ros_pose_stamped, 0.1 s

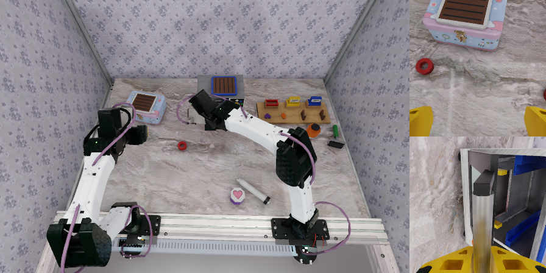R 397 13 161, 67 1 -74, 74 1 67, 11. L 298 313 194, 71 0 -70, -1 -100 -1, 69. Camera -167 13 906, 53 4 -85, 3 -100 -2
right_pose: {position: {x: 0.3965, y: 0.0132, z: 0.1610}, orientation: {x: 0.656, y: 0.664, z: 0.255, w: 0.251}}
right_gripper: {position: 0.0111}
left_pose: {position: {x: 0.2977, y: 0.3130, z: 0.1939}, orientation: {x: -0.923, y: 0.006, z: -0.385, w: 0.001}}
left_gripper: {position: 0.0694}

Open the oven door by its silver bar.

right_pose: {position: {x: 0.3680, y: 0.0126, z: 0.1257}, orientation: {x: 0.673, y: 0.649, z: 0.259, w: 0.242}}
right_gripper: {position: 0.0000}
left_gripper: {position: 0.0701}
